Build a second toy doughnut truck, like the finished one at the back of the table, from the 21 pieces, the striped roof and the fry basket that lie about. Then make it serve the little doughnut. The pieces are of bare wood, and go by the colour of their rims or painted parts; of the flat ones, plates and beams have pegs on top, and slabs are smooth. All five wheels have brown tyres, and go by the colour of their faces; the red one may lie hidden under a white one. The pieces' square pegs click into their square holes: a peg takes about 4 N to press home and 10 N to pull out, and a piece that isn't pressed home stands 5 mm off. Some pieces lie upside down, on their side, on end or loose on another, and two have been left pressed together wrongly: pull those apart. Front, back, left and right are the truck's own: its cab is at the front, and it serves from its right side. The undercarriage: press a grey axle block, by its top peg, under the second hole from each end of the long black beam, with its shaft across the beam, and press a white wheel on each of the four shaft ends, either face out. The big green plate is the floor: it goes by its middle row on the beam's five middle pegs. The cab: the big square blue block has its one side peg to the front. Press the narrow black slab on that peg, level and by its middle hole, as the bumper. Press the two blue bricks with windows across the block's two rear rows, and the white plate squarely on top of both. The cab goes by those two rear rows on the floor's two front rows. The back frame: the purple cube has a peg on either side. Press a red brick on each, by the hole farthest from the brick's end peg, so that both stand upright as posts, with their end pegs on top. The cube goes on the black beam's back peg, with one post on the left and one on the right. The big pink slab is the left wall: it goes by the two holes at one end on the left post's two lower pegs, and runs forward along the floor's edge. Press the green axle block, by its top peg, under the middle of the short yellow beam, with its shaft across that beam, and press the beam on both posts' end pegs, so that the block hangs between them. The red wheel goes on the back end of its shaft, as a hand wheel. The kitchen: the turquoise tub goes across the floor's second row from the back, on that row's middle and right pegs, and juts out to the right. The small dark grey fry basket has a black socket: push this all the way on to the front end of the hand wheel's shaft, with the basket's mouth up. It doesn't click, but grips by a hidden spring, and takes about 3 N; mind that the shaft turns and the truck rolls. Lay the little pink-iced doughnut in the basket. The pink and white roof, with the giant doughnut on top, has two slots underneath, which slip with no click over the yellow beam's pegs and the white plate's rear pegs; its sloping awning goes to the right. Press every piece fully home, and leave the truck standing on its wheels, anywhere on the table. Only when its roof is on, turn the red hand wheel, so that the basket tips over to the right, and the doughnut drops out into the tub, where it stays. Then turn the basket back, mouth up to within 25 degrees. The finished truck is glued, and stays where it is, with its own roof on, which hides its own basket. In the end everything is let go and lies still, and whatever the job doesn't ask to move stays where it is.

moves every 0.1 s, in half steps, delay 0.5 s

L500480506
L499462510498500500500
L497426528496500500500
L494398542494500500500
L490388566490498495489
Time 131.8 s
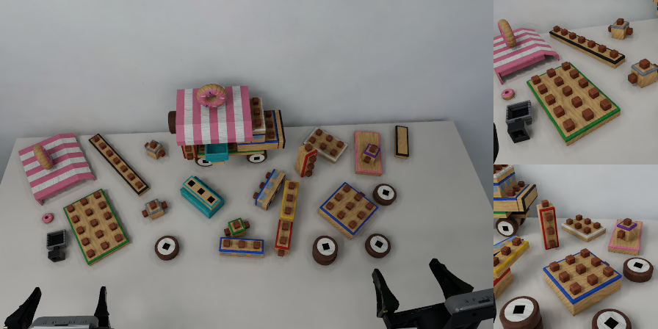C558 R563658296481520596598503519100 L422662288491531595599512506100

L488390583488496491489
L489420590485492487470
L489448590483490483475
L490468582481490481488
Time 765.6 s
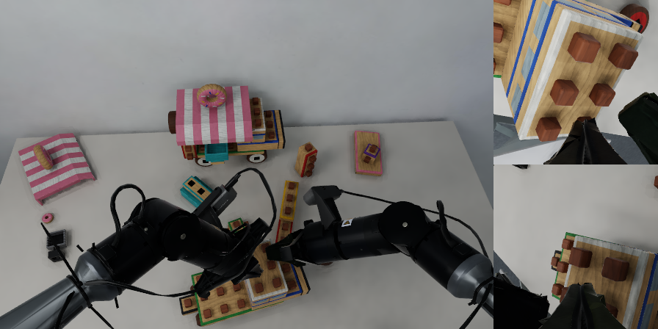C558 R506652300424565510562566542000 L502654293550586505568457560000

R496486492 L494490504
R496488494 L496490502
R496490494 L498492502
R498490494 L498494502
R496490494 L498494500
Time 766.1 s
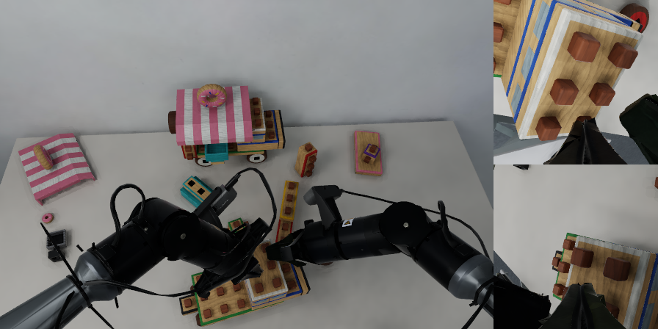C558 R506651300424564510562566543000 L502654293550587505568457560000

R496490494 L498496500
R496492494 L498496502
R496492494 L498496502
R496492494 L498496502
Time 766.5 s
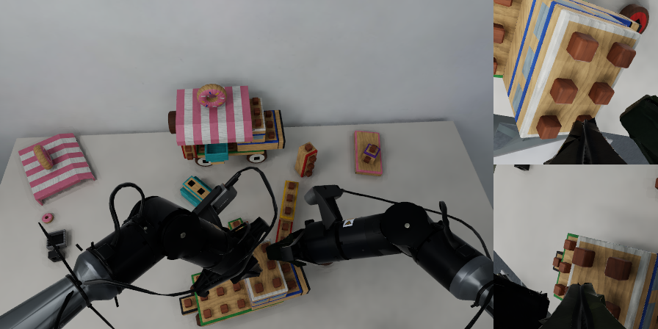C558 R506651300424564511562566543000 L502654293549587505568457559000

R496492494 L498496500
R496492494 L498496502
R498492496 L500496502
R498494496
R498496498
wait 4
R504490498 L496488500
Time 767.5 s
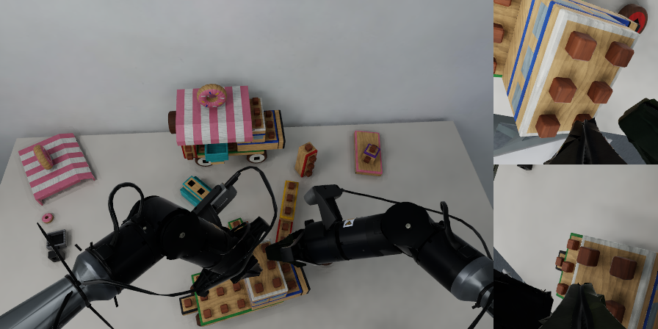C558 R506650299424564510561566544000 L502653293549587506568457559000

R510482499500500500500 L494476500
R522464503504504500500 L482452507510504503520
R534452506506506500500 L471434516522506505520
R543448512512508499500 L461428526534508508538
R547452515516510497500 L456428534542508508526
R539466514514510497500 L454432536544510510538
R531476512510508497500 L452432535545510512526
R522486509506506498500 L465450526534508510513
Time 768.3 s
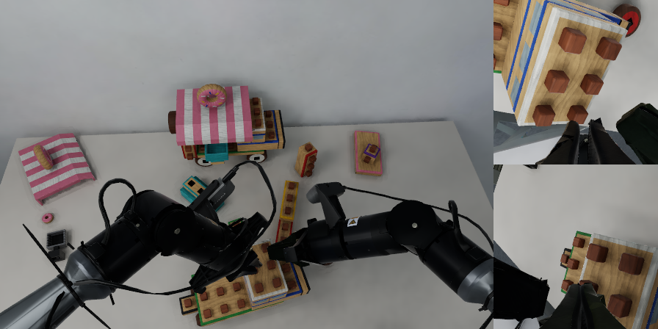C558 R508645299423563511561565546000 L500647294549587509569455556018

R512494507 L465450522532506510500
R508498504 L461444524535504512500
R506500504 L467450520530504510500
R504500504 L461442522533504512500
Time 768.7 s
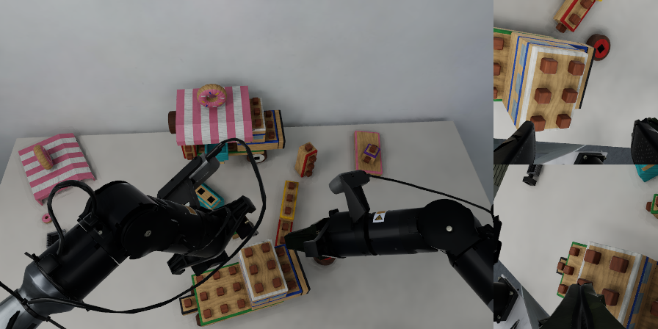C558 R514638300425563520563560550000 L493635300546585527573447542068

R504500504 L457438520533504512500
R504502504 L461444518531502512500
R504502504 L457440518533502512500
R504500504 L453436516533500512500
